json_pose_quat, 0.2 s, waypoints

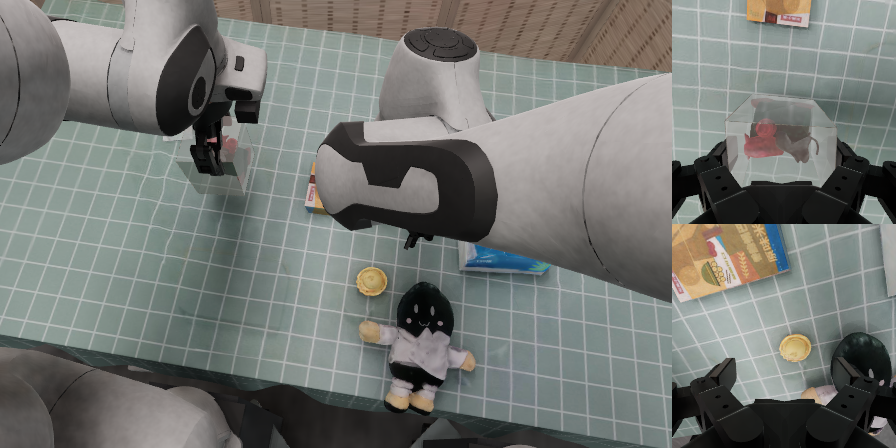R 322 8 123, -20 8 -98, -25 -97 -3, 85. L 408 261 150, 0 1 -100, -99 -11 0, 78. Camera 28 23 827, 38 6 -92, 16 -99 0
{"right": {"position": [0.322, 0.008, 0.123], "rotation": [0.026, -0.987, 0.124, 0.102], "gripper": 0.085}, "left": {"position": [0.408, 0.261, 0.150], "rotation": [0.003, -0.745, 0.667, 0.005], "gripper": 0.078}}

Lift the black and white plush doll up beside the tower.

{"right": {"position": [0.308, -0.017, 0.130], "rotation": [0.028, -0.990, 0.098, 0.098]}, "left": {"position": [0.412, 0.219, 0.150], "rotation": [-0.002, -0.754, 0.657, 0.000], "gripper": 0.038}}
